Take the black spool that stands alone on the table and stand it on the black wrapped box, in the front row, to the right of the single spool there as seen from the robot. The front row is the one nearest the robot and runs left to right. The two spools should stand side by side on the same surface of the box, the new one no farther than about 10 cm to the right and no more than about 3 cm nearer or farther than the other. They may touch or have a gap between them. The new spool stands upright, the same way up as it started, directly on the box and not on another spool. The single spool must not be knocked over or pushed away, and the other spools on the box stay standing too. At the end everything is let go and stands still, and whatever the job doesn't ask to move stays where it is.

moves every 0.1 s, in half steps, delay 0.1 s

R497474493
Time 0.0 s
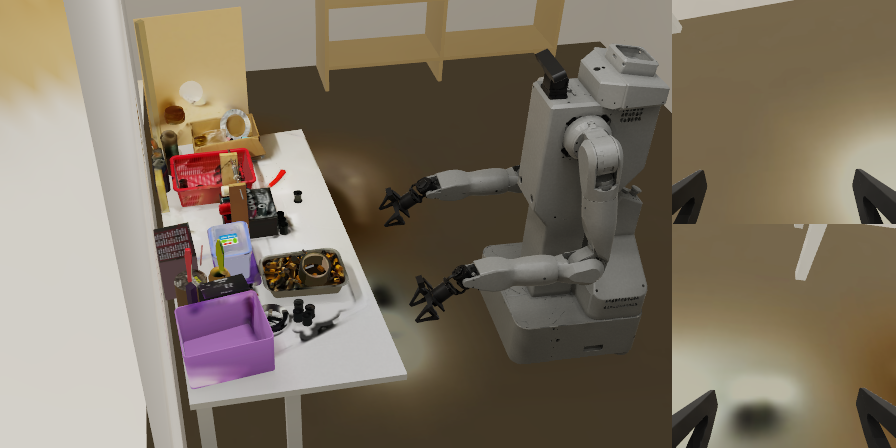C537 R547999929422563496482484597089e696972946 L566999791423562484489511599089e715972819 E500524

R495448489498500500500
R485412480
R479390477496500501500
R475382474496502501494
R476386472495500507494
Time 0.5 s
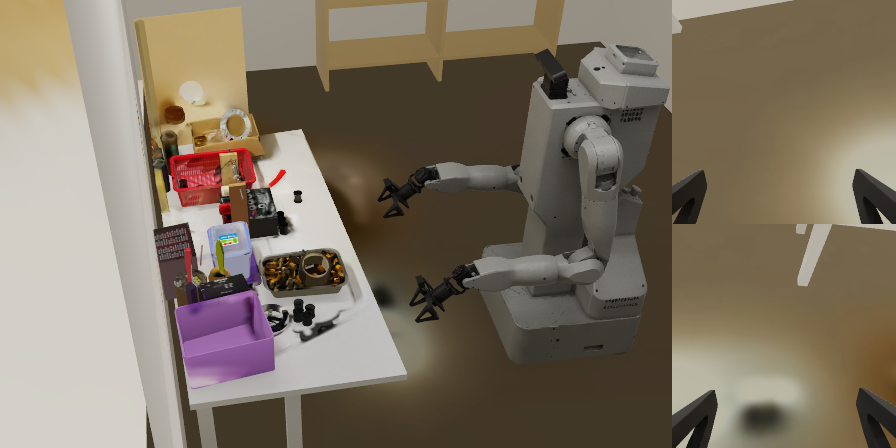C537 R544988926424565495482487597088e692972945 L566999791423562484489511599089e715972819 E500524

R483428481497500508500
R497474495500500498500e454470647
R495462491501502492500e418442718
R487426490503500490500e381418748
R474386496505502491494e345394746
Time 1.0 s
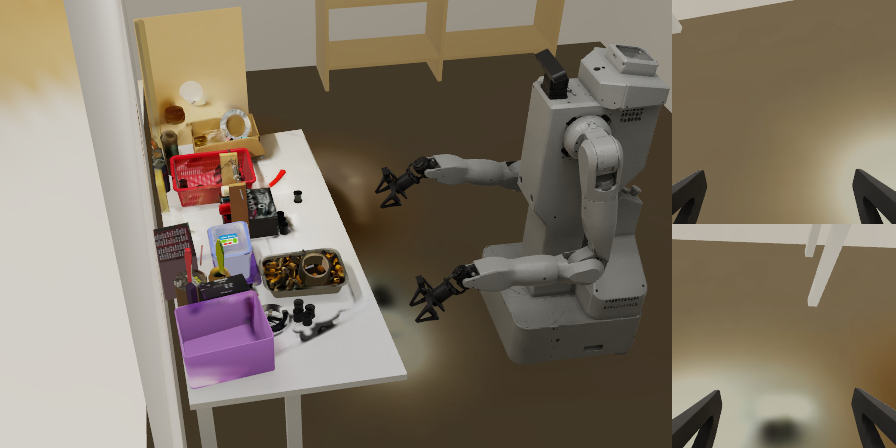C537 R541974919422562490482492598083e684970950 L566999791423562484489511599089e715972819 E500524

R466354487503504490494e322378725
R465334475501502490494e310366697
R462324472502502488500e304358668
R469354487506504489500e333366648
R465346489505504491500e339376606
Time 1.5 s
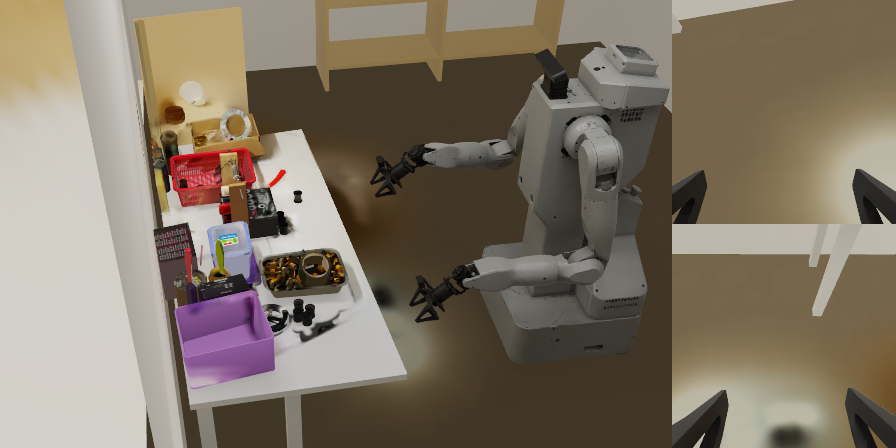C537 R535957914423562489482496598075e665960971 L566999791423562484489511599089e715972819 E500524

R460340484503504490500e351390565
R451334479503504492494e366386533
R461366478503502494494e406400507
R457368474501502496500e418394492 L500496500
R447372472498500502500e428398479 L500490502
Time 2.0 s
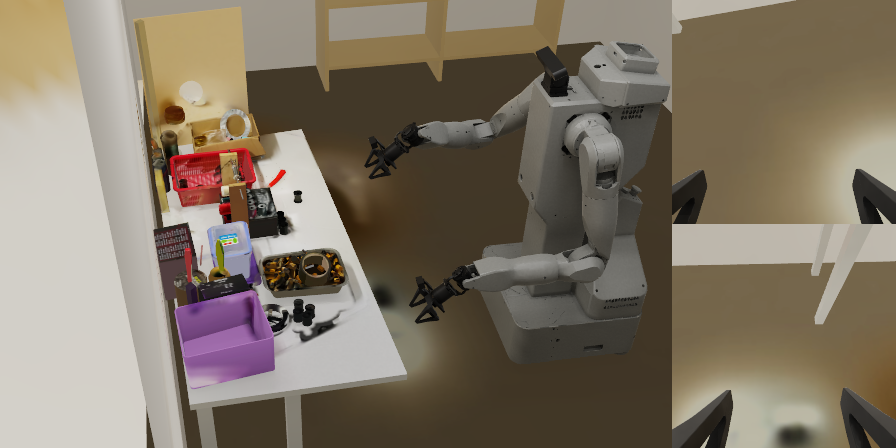C537 R529933909425566488482498598069e644943979 L566999791423562484489511599089e715968819 E500524

R466416485500504500500 L500490502
R471424480500504498500
R470432467499502494495
R457422465498500498495 L500504502
R468424483500506500500
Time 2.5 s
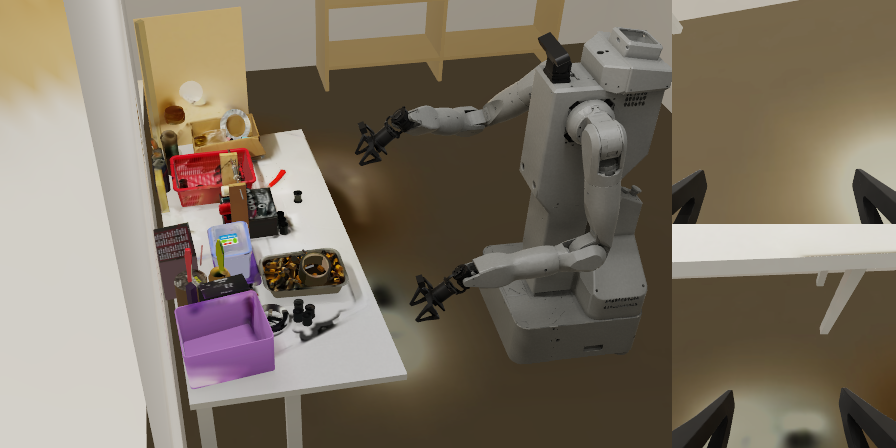C537 R519915902427567486482500598066e633926974 L566999791423562485489511599089e714956820 E500524

R478442487502506498500e488436468 L500510500e485432504
R482464483503504494500e490444474 L502512498e488442502
R488478484503504494500e493460481 L502504500e492458501
R497480493
R502488502e497494504 Le498496502
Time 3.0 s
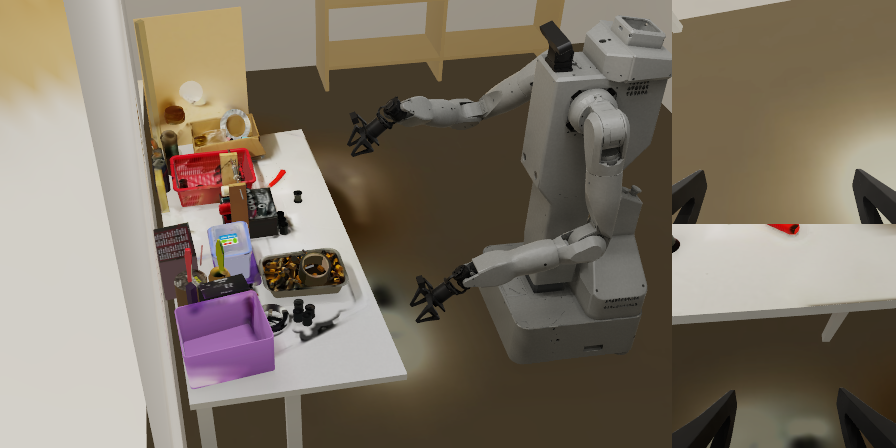C537 R513904899427567487484501599064e628915968 L566999791424563484489511599089e713947820 E500524

R504500503e497504510 L500510500e502512500
R503502507e497510510 L504514501e504516501
R501500504e497514506 L504512499e504520499
R502504502e495514503 L500504500e504520499
Re495514503 Le504520499
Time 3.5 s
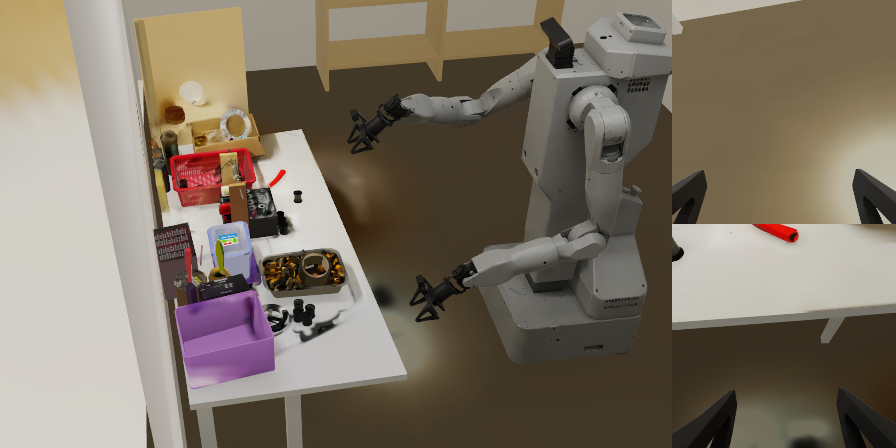C537 R513902899426567488484501599064e628912968 L566999791423562484489511599089e712944820 E500524

Re495514503 Le504520499
Re495514503 Le504520499
B505500504
B510500508
B514500512
B518500513
B519500514
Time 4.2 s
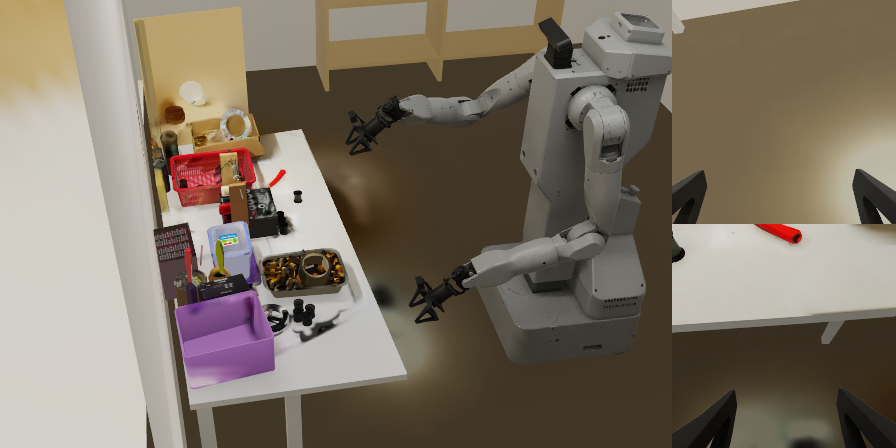C537 R511903896427567487483500599064e625912967 L565999789423562484488511599089e711944820 E500524

B519500514
B519501515
B519501515
B519501515
B519501514
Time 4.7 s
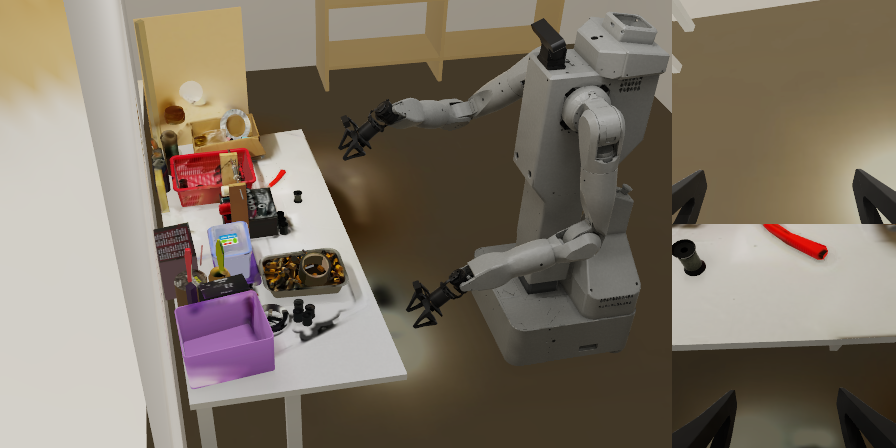C537 R504903888427567484480500598064e616912963 L563999783424562481484511598089e707944820 E500524

B519501514
B519501514
B520501514
B520502514
B520502514
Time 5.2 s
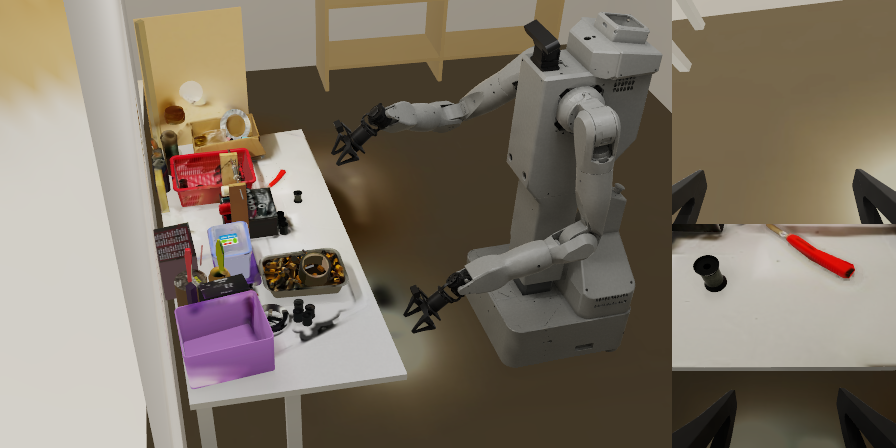C537 R498903880428567482476500597064e607912959 L561999777425562478480511597089e703944819 E500524

B519502514
B519501514
B519501514
B519501514
B520501514
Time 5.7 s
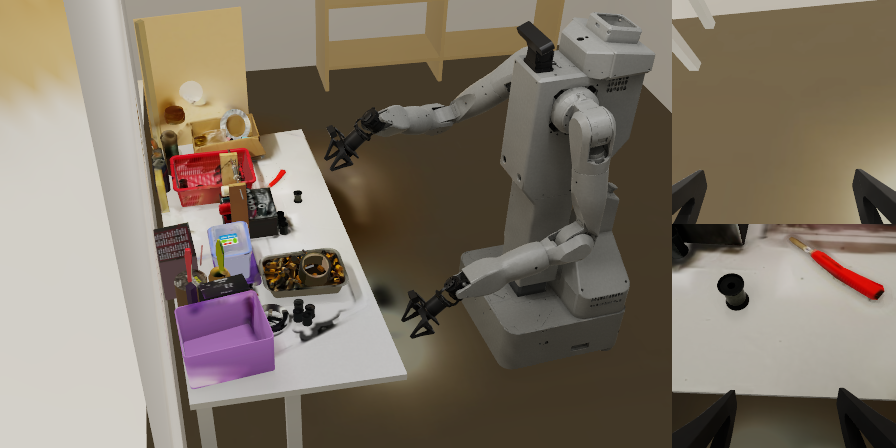C537 R493903871429567479472500596064e598912954 L559999771426562475477511597089e700944818 E500524

B520502514
B520502514
B519502515
B519501515
B519501515
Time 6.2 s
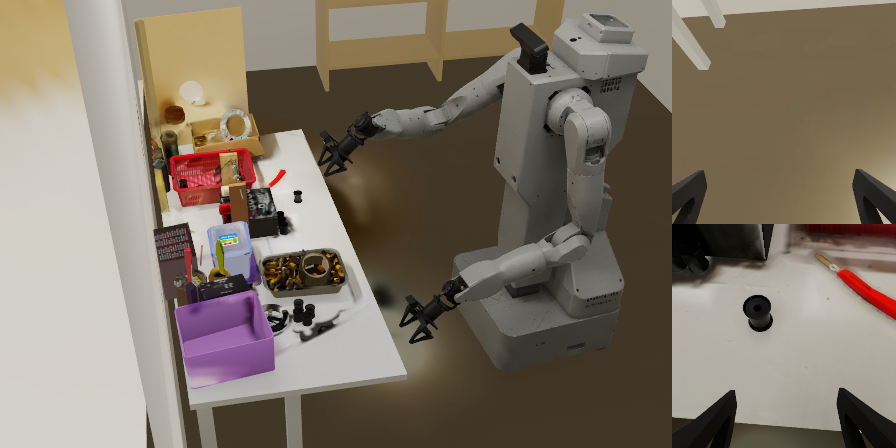C537 R487903862429567476469500595064e590912949 L557999764427562472473511596089e696944817 E500524

B519501514
B515501510
B510501505
B505501502
hold
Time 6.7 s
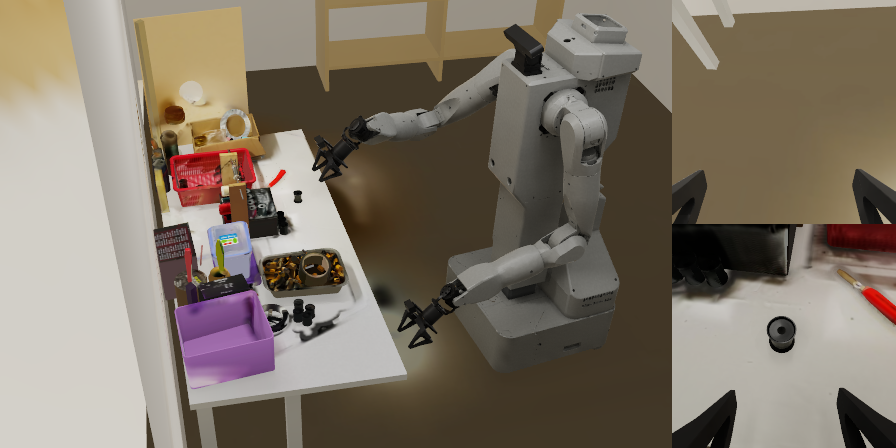C537 R483903855430567474466500594064e583912945 L556999759428562470470511595089e693944816 E500524

hold
hold
R482516491
R464534483
R452552481e470464508
R449544482e464456511
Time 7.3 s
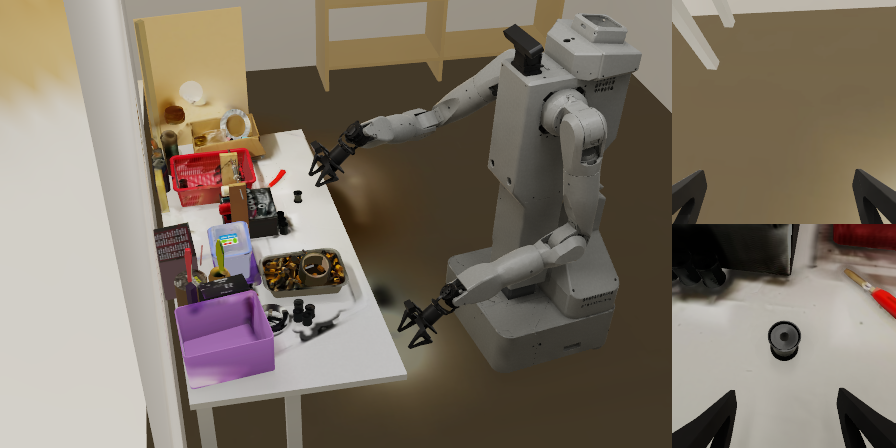C537 R479909852430567474466501594064e582911944 L556999759428562470470511595089e693944816 E500524

R448528490
R456506510
R473512499
R481520489e479472505
R482524485499498497500e476468507
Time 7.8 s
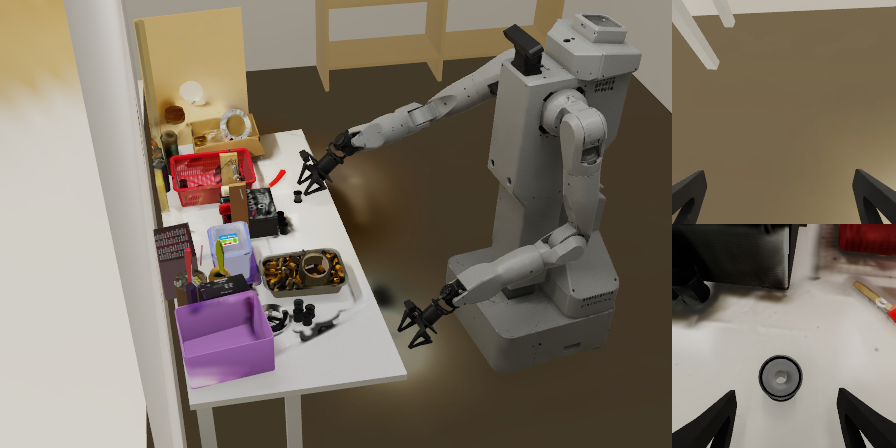C537 R470915849430566474466501594064e576905944 L556999759428562470470511595089e693944816 E500524

R480516495
R469494510
R482494504
R492504499e488480509
R491506497e486476510
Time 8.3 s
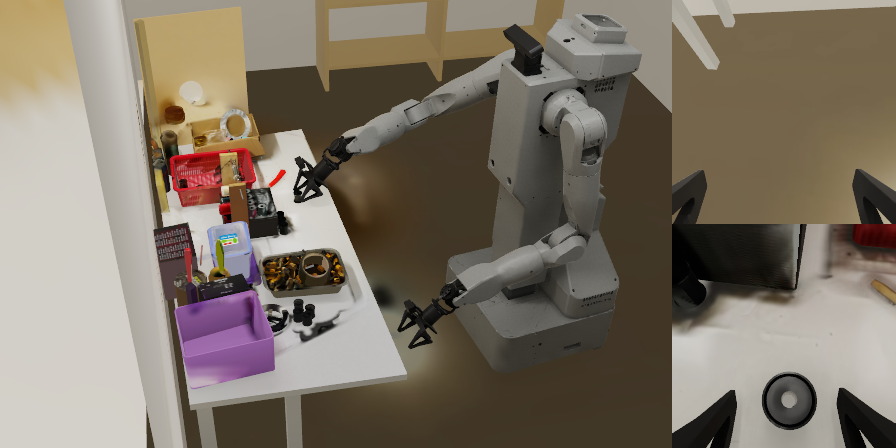C537 R467919847431567474466501594064e573901944 L556999759428562470470511595089e693944816 E500524

R487506500
R479496505
R485500501
R494502500
Re494490504
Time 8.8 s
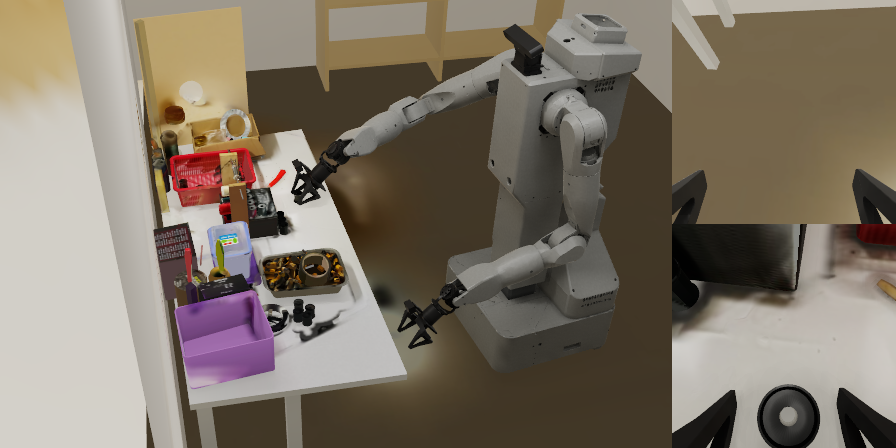C537 R465921847431567474466501594064e571899944 L556999759428562470470511595089e693944816 E500524

R501498496e494490504
R498496499
R497494503
R497496503
hold
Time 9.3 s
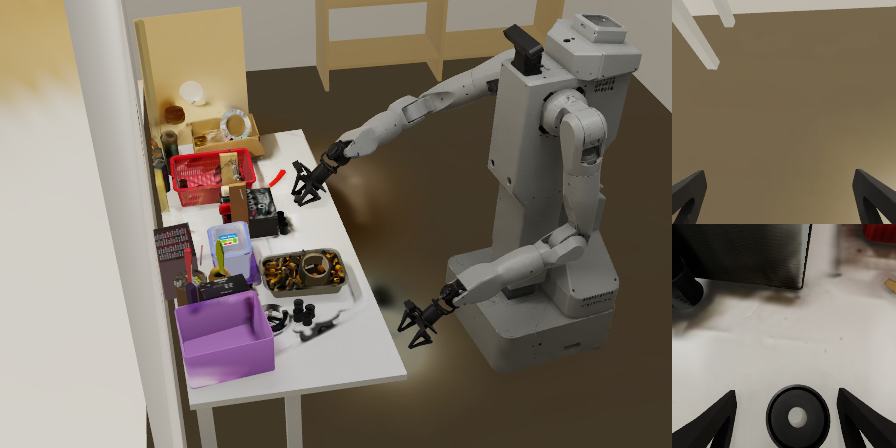C537 R465922846431567474465501594064e571898944 L556999759428562470470511595089e693944816 E500524

hold
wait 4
R499496504500500500481
R497494509500500500481
R497496508500500500466
R499496504500498500477
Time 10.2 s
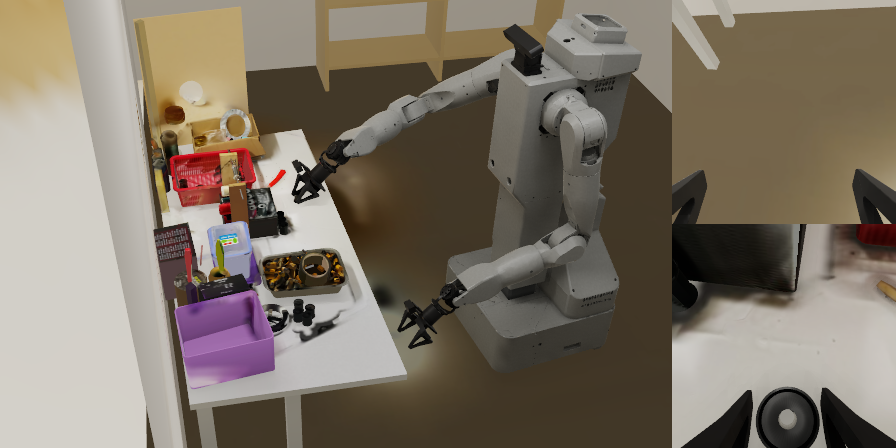C537 R464921848431567474466501594038e570898944 L556999759428562470470511595089e693944816 E500524

R501498498500498500488
R501498496500500500491
R503498499500500500491
R503498497500500500491
R503484497
R501470496
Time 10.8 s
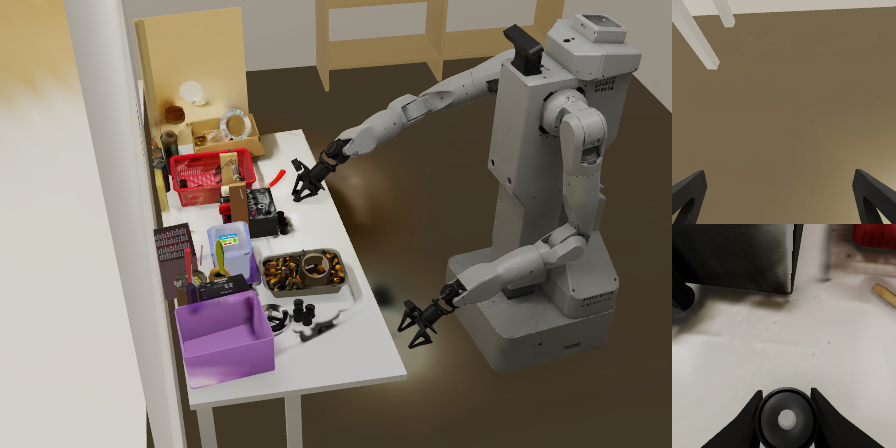C537 R464921848431567474466501594030e570897945 L556999759428562470470511595089e693944816 E500524

R498442493e482470504
R498418489e476460502
R485394478
R472390471
R457408449
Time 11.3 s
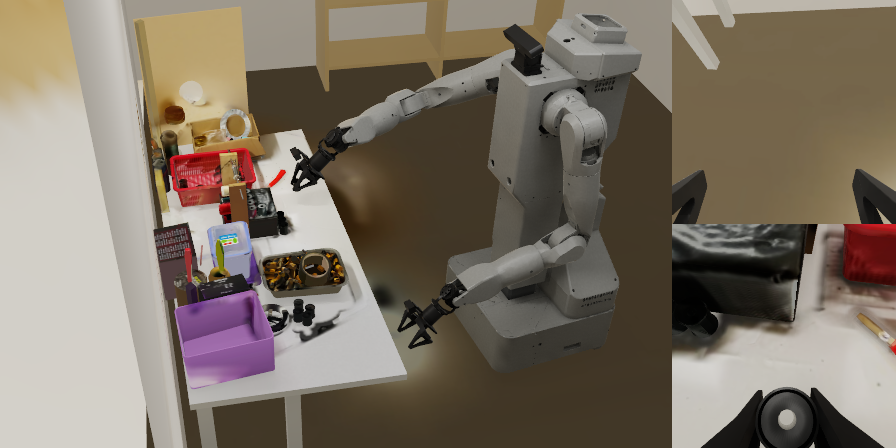C537 R463906846431568475466500594030e566890943 L556999759428562470470511595089e693944816 E500524

R447428426e457436423
R445458426e463436424
R443472431
R445476445
R455486453
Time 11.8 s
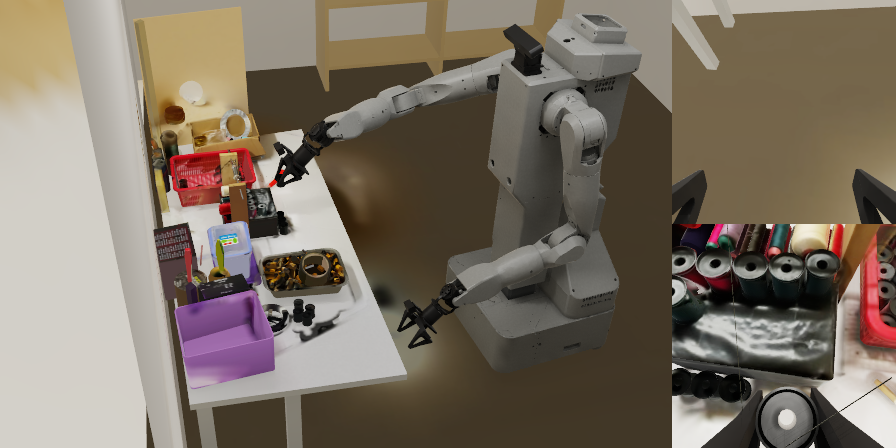C537 R450895833431568474466501594030e558878927 L556999759428562470470511595089e693944816 E500524

R466496458
R472498465e489464458
R476496471501500503490e490464467
R481494481
R482484485
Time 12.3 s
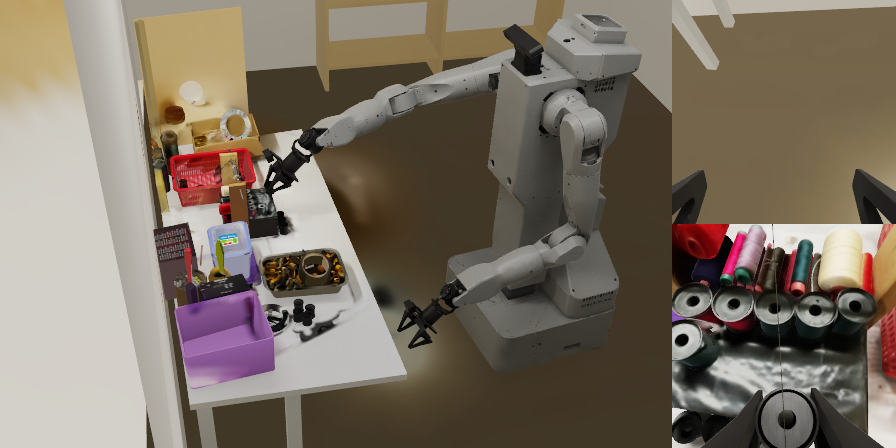C537 R442896824431568474465500594030e556871915 L556999759428562470470511595089e693944816 E500524

R486490485
R491500484
R493502483
R491500484e497480484
R490496486e495476483
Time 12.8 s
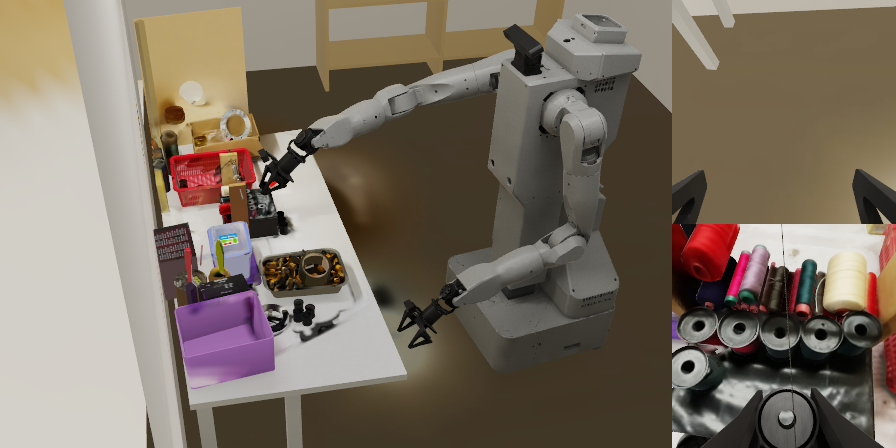C537 R439895822430567475466500594030e555868910 L556999759428562470470511595089e693944816 E500524

R493488491
R496488492
R499496496
hold
hold
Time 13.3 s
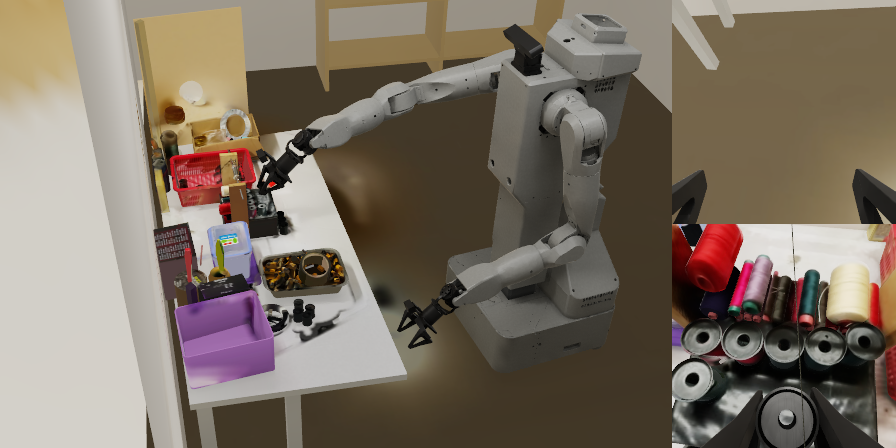C537 R437894821430567475466500594030e555865908 L556999759428562470470511595089e693944816 E500524

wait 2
R499504496
R498510495498500499490
R498510495
R497512497
R497512497
R499510497
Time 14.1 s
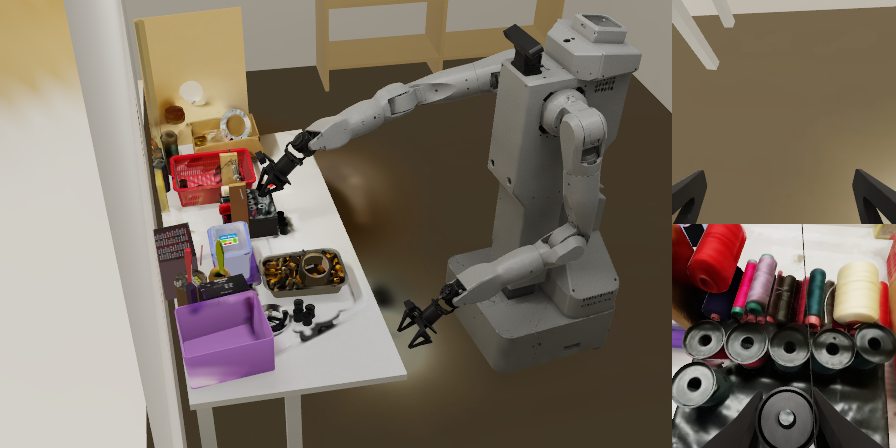C537 R437896819430567473466502594030e555865906 L556999759428562470470511595089e693944816 E500524

R499510497
R498514499
R497516501e498492499
R500516500e498492499
R497510501
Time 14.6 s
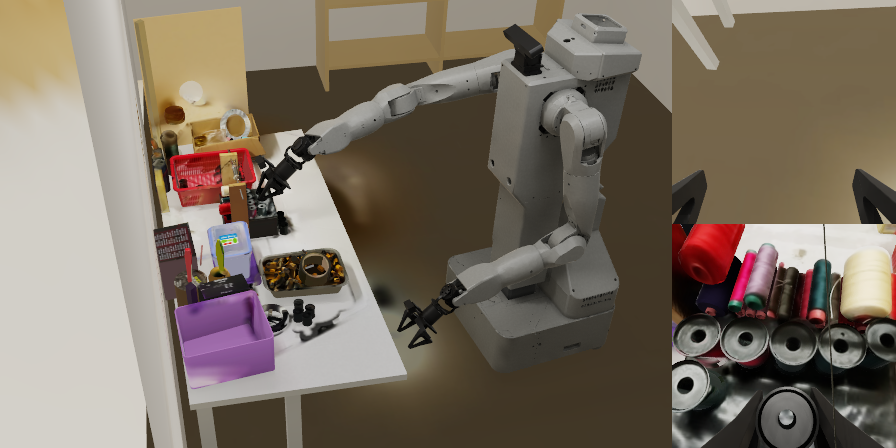C537 R437900819430567474466501594030e556865905 L556999759428562470470511595089e693944816 E500524

R495504502
R497506503
R501510498
R501510498
R500512500
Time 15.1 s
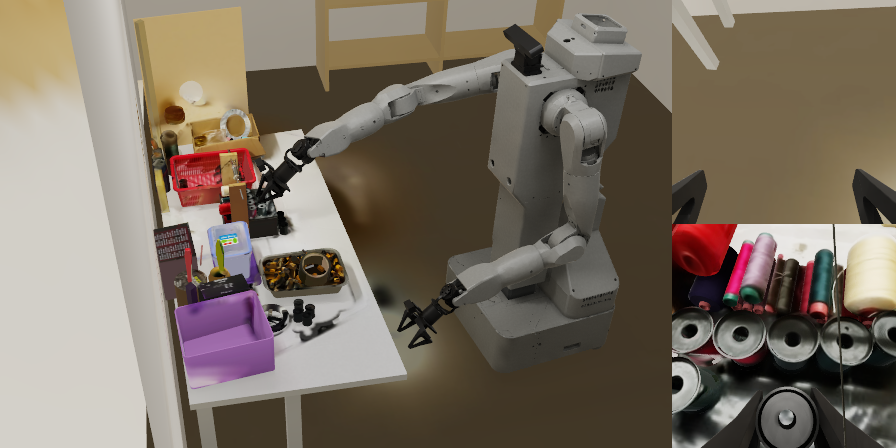C537 R436902819430567474466502594030e556865905 L556999759428562470470511595089e693944816 E500524

R500514500
R499514502
R501518503
R503522503
R503522503
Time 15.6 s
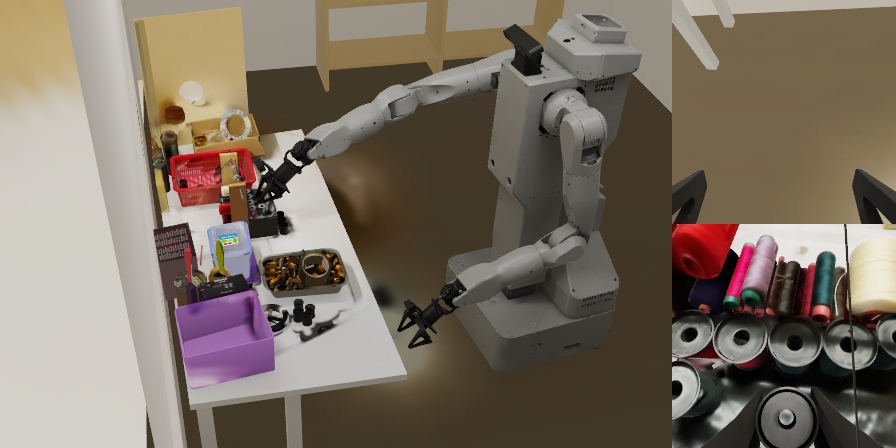C537 R435902818429565473466502594030e556866904 L556999759428562470470511595089e693944816 E500524

R500500500500500500490
R500500500
R502504501
hold
R501504503500500500525
R502504501500500500525
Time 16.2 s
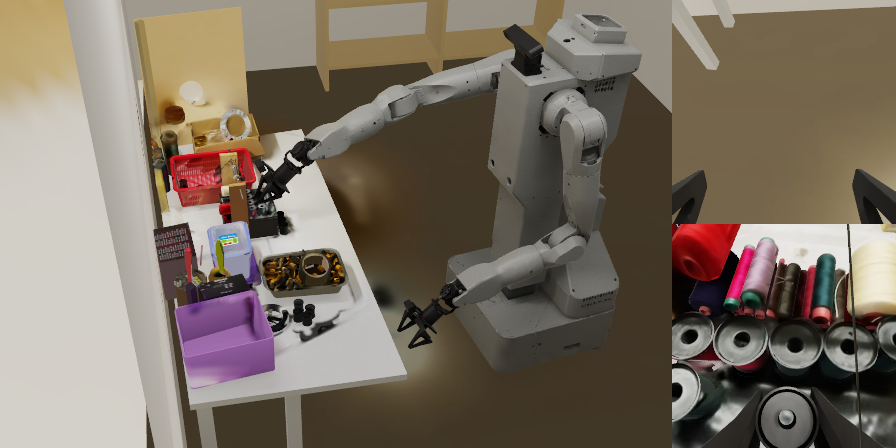C537 R435902818429565473466502594033e556866904 L556999759428562470470511595089e693944816 E500524

R501504503501500498518
hold
hold
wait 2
R504490501
R509484503
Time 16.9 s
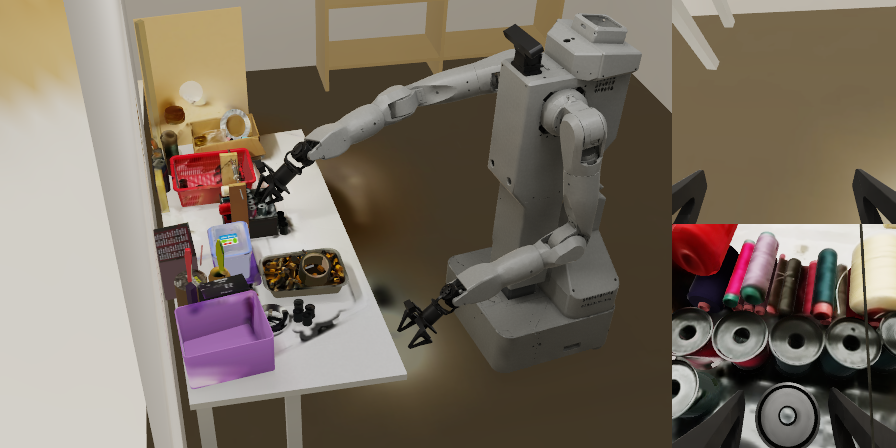C537 R436903818429565473466502594053e556866904 L556999759428562470470511595089e693944816 E500524

R518472509
R523462514
R531450519
R539444522
R540442520
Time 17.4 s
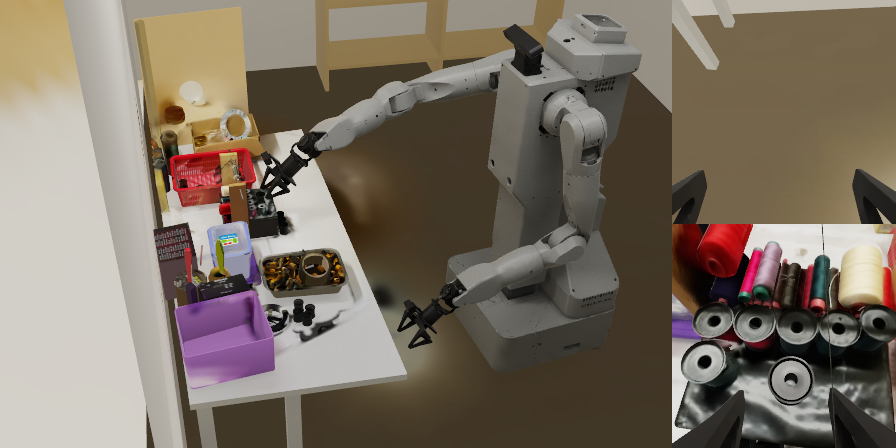C537 R442894820429566473466502594053e555866912 L556999759428562470470511595089e693944816 E500524

R536444519
R528458516
R521468512
R512486508
R505496504e496488511
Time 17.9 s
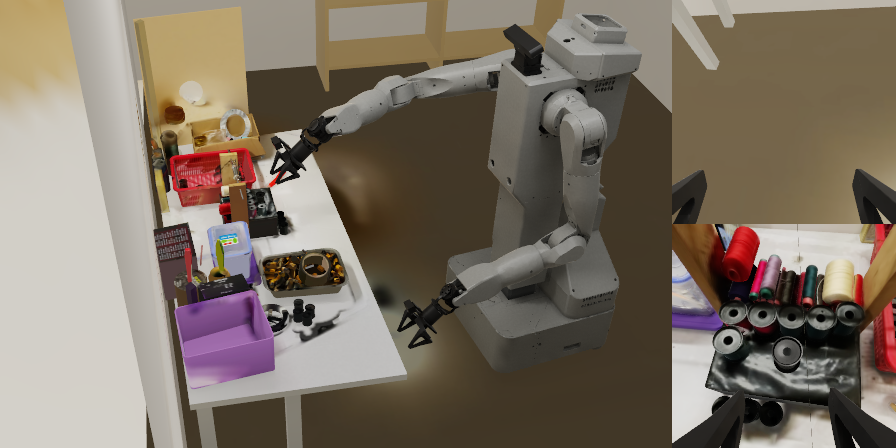C537 R449883823429565473466502594053e554866922 L556999759428562470470511595089e693944816 E500524

Re497488508
R497496503
R496488501
R497490501
R500496500
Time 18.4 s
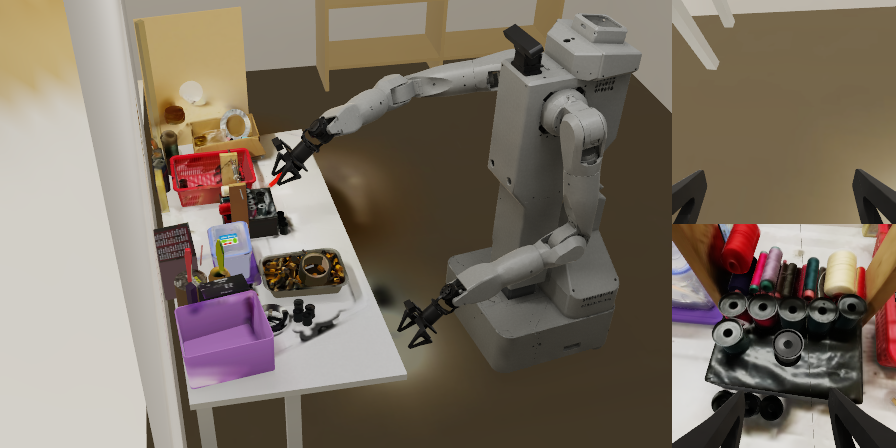C537 R450885823430566473466502594053e554865923 L556999759428562470470511595089e693944816 E500524

hold
hold
hold
hold
hold
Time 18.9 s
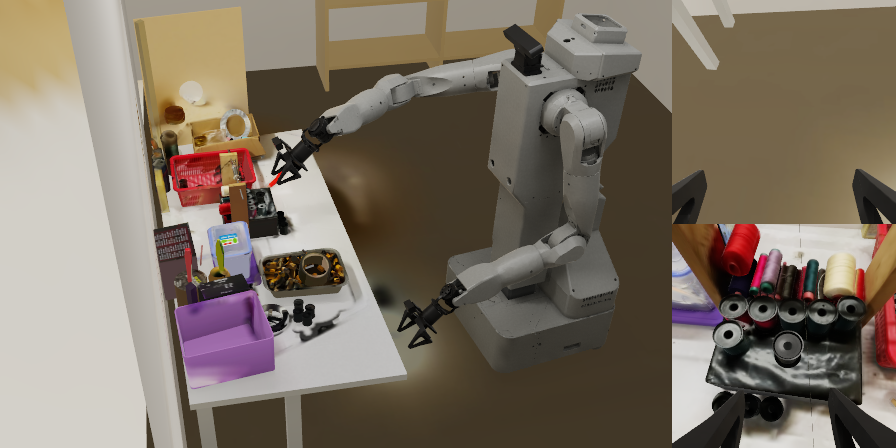C537 R450885823430566473466502594053e554865923 L556999759428562470470511595089e693944816 E500524

hold
hold
hold
hold
hold
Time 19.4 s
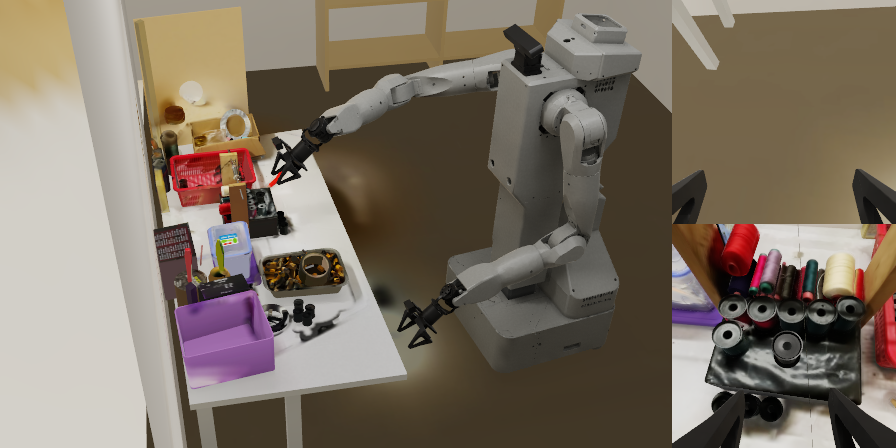C537 R450884823430566473466502594053e554865923 L556999759428562470470511595089e693944816 E500524

hold
hold
hold
hold
hold
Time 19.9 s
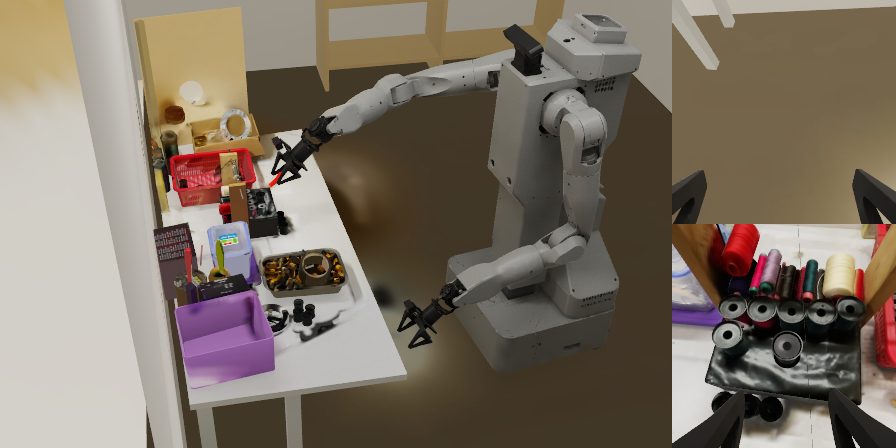C537 R450884823430566473466502594053e554865923 L556999759428562470470511595089e693944816 E500524

done
